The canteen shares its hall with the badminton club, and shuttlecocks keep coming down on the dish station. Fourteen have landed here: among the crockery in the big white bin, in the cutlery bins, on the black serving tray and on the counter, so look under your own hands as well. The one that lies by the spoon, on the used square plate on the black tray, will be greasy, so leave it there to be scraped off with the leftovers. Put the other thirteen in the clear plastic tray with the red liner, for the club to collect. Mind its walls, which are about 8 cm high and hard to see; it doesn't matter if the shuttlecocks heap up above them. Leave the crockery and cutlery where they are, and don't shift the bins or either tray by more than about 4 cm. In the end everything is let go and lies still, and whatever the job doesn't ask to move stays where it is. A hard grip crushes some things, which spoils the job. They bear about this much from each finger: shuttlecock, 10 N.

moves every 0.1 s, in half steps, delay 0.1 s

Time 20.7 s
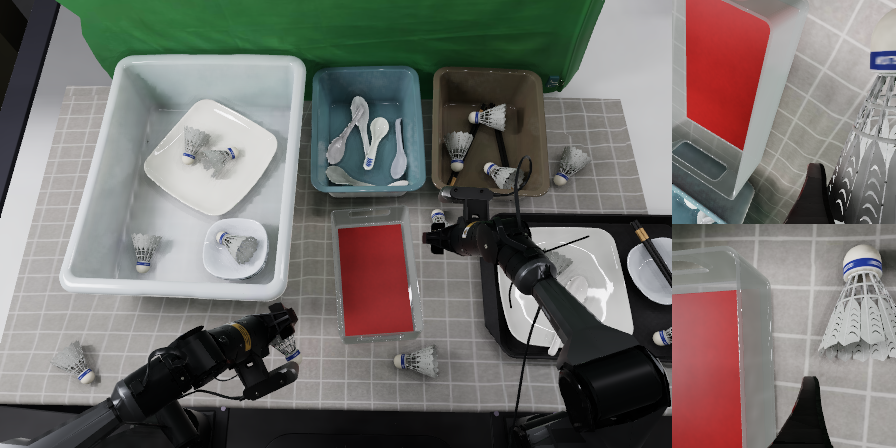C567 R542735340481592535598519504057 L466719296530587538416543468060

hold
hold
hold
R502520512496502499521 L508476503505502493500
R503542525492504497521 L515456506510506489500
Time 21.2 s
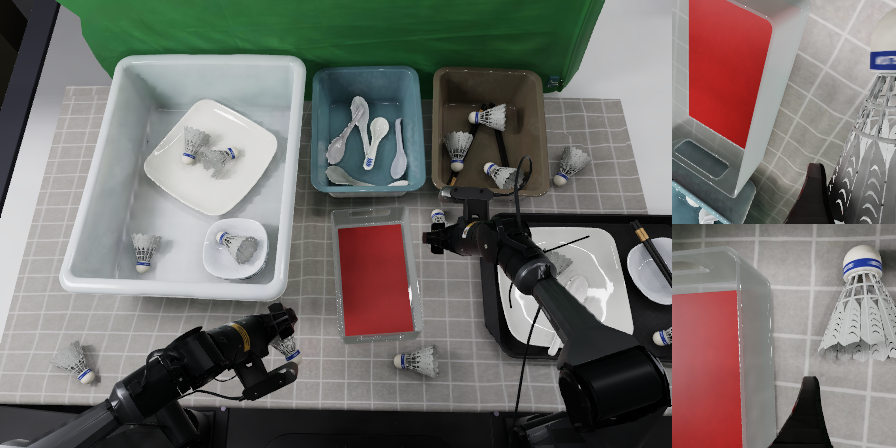C567 R542735341481592535598519504066 L466718296531587539416545468060

R500562528488504496511 L547444523514516500500
R499572524486504496500 L575444539514526514500
R500562516486502496500 L607468558512534532500
R500552512488502496500 L623498572511540548500
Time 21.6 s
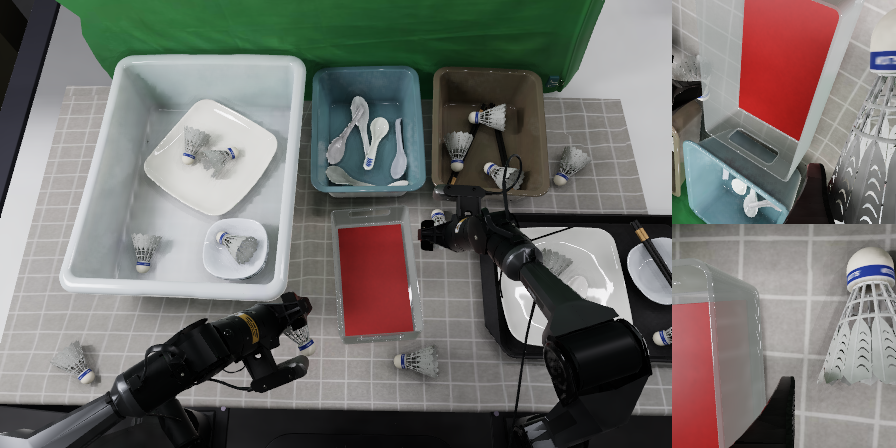C567 R541745344483594529599517502077 L478707302535584541413546480060

R501532506492500497500 L621544572510540558500
R502518502 L613580569507540564500
R502510502 L595594558504534559500
R502508502 L582600550503530553500
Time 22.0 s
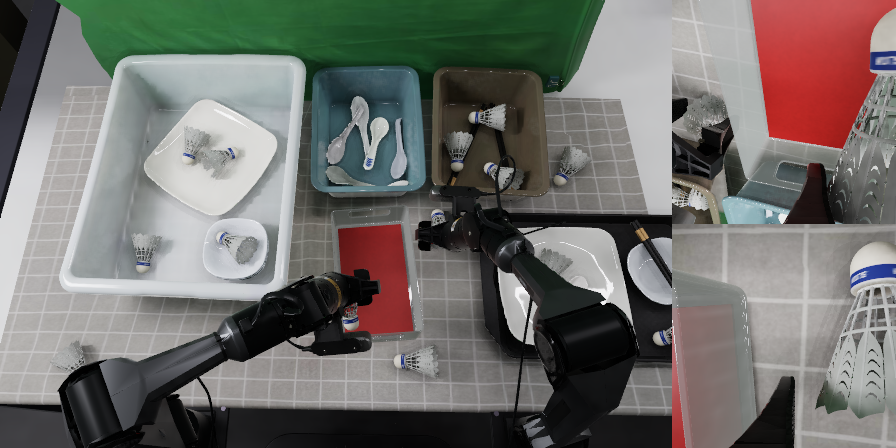C567 R541748345484595527599516501077 L499717314516591538401517501060

R502508500498500500482 L556600532499524546500
R502508500498500500482 L538598520498520540500
R502508500498502500490 L517588507495514532500
R502510500 L506578499494510525500
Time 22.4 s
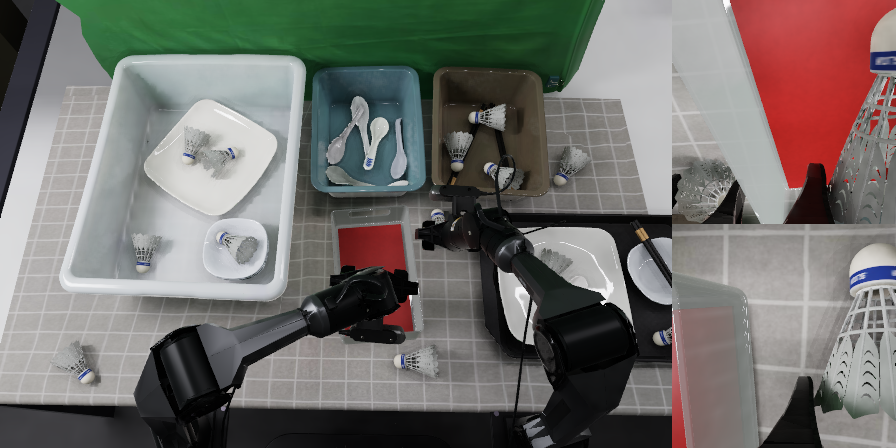C567 R541748345484595527599516501062 L507731318502593536401498510060

R505488497504502501500 L501560496495508520500
R505466495508500503500 L497548495497506518500
R509430491510496499500 L496530497498506512500
R512402488510494497500 L496516497501504508500
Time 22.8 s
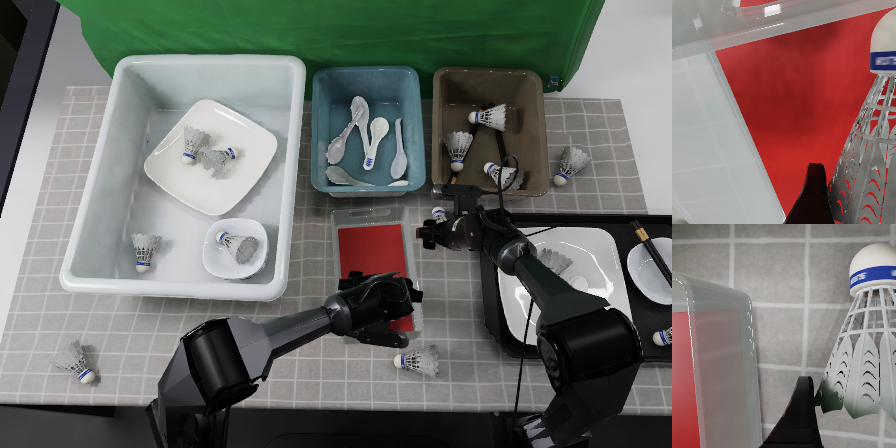C567 R541743346483593532598517502062 L508741317494594533401489513060

R519386493505490491500 L496510499501504506500
R522380501500488484500 L496508499501504506500
R523398507498490484500 L496508499501504506519
R527420508496494483500 L496508499501504506519
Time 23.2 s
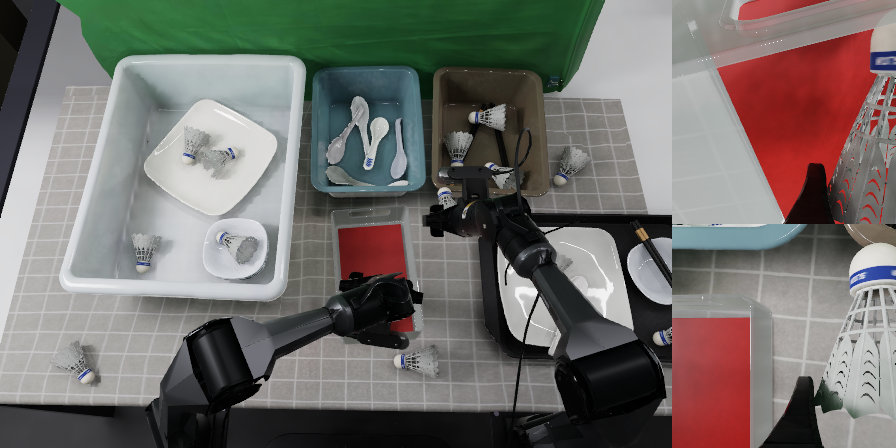C567 R543725347485592536599513509062 L508741317494594533402489513064

R520458501495498489500 L496508499501504506509
R515486496495500493500 L496508499501504506500
R511502494494500497500 L496508499501504506500
R509504493494500497500 L496508499501502506500
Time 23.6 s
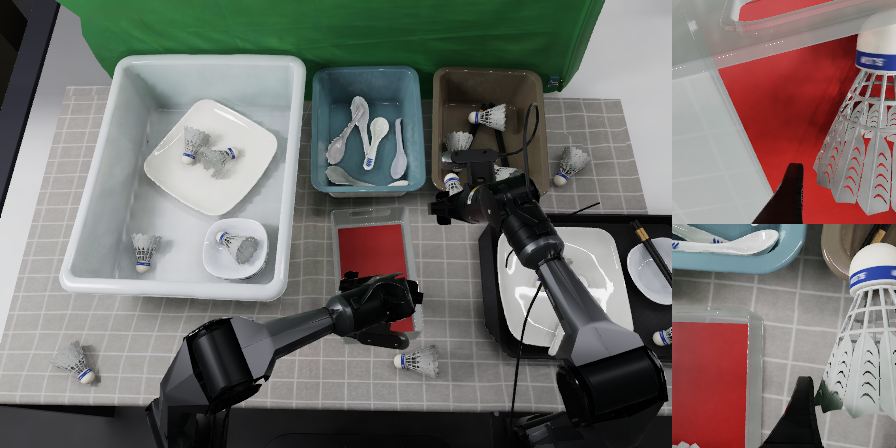C567 R544717348489593536599508511062 L508741317494594533402488514078

R509504495 L496508499
R507504495 L496504499
R507502495 L496502499
R507504495
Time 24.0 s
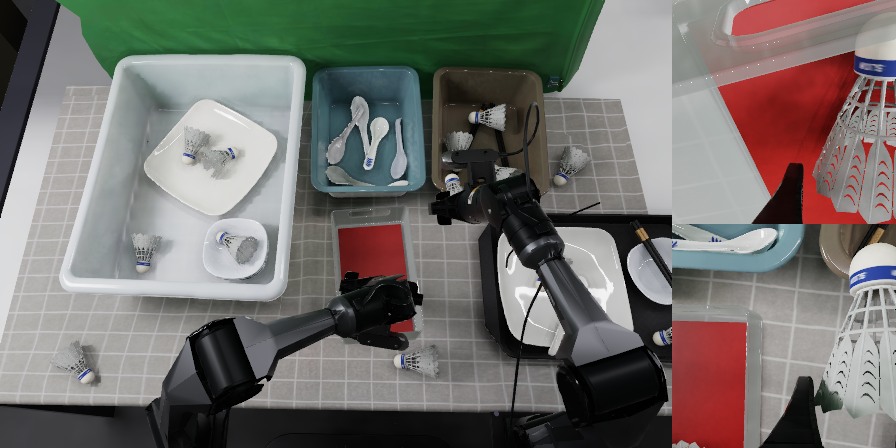C567 R545717348489593535599508510062 L508742317492594533402487514078

R507504495
R507504495
R507504495
R507504495
R507504497
R504502499
hold
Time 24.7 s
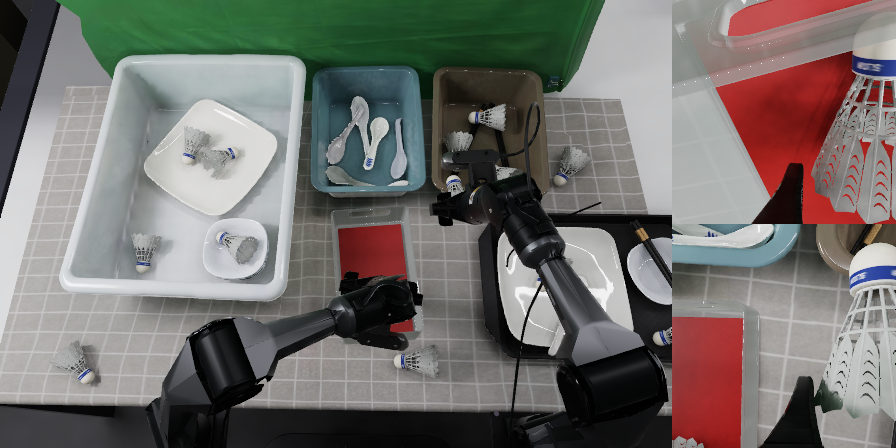C567 R545717347490593534599507510062 L507742317492594533402486514078

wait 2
L501480496501502496500
L501458492503504490500
R491498491500492498500 L504418486509502479500
R482494481503482494500 L507384483510500469500
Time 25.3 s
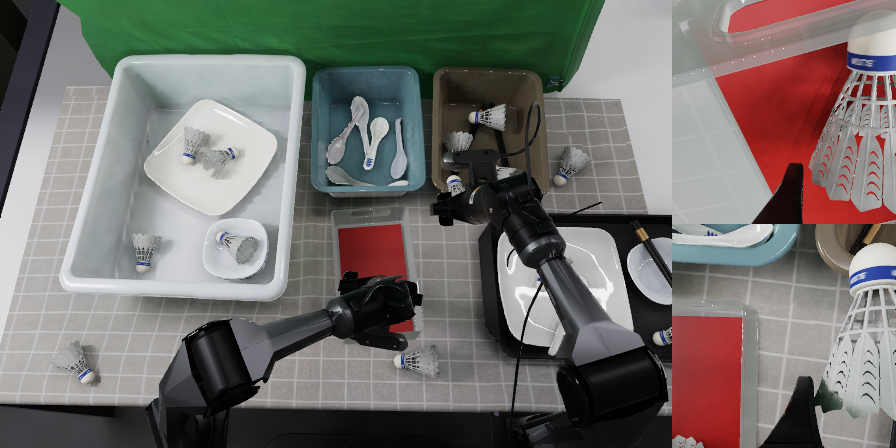C567 R545717347490594534599507511062 L507737316495594535402490515078

R468490469506468489500 L489360478510484457500
R460486458506456485500 L471350476508470447500
R453484451509444479500 L420384478499450449500
R451482447510434475500 L379420483492438454500
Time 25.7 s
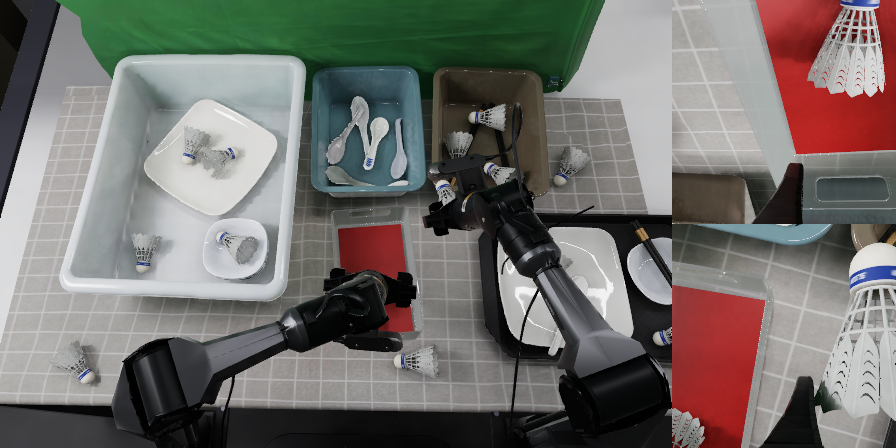C567 R541715343489593535596500528062 L505716314512590542401510507078

R451484447510428471500 L350450491488424458500
R453486447510426469500 L343462496486418456500
R457492449510426469500 L347466496489412452500
R459496450510426469500 L353468495493410450500
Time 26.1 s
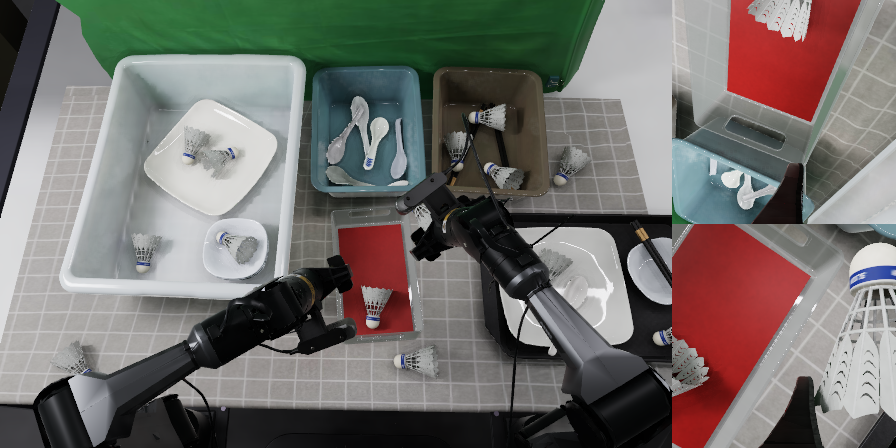C567 R532711335489592537572482567062 L477706312515589544414534461078

R460502452509426467500 L361470494495408449500
R462508454509426465500 L370472493497408449500
R464516454507426465500 L378478493501406450500
R466522457505426462500 L382484489503406452500
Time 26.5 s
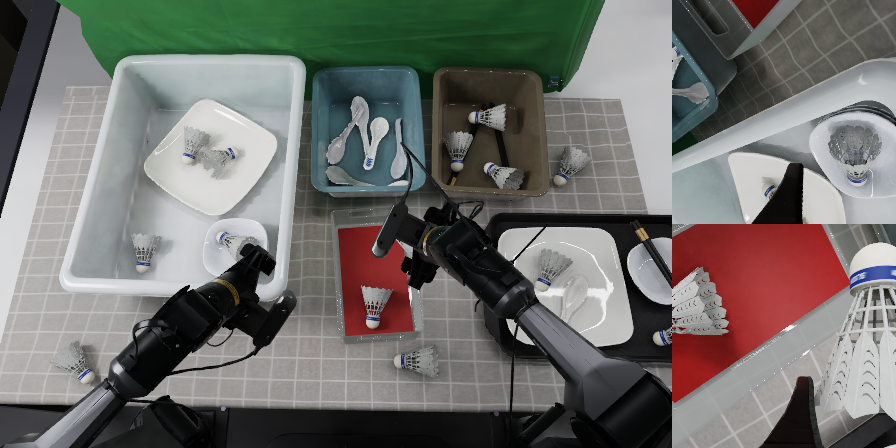C567 R525712328491592537533468589062 L453702311513585551456551426078

R466526457503428462500 L387498484500406456500
R466532457502428460500 L390510478500406458500
R468540457500430460500 L397524471498404459500
R468544457498430459500 L400532465499402462500
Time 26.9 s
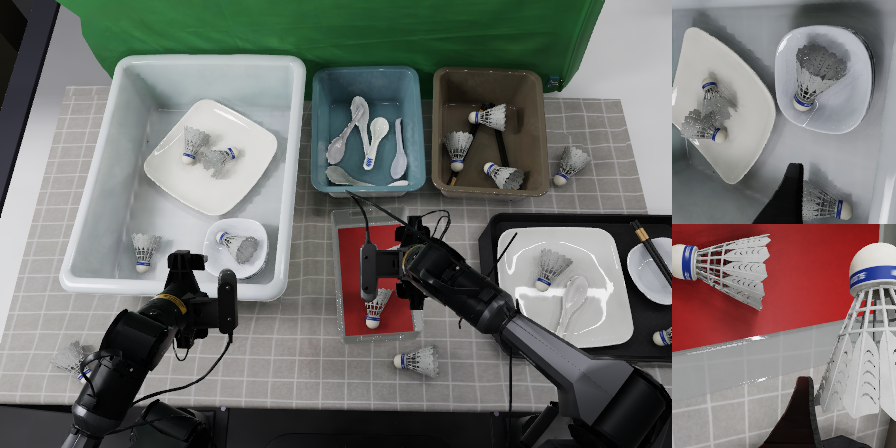C567 R518715322495593537487463592062 L433703308501583555512555417078

R469544459497434461500 L404536466499402464500
R471544460497438463500 L408538467499402465500
R475544464497444465500 L412536467499402467500
R477544466497450467500 L415536470498402469500
